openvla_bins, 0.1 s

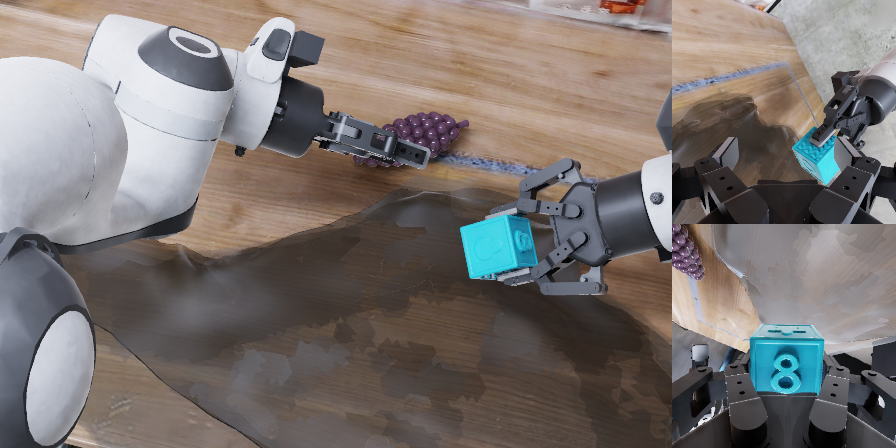R 175 22 964, -80 25 55, 16 97 -20, 51. L 72 -71 987, 91 28 31, 29 11 -95, 85. Camera 1045, 0 -46 -89

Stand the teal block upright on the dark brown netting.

128 134 130 127 141 121 33 128 125 133 134 120 136 255
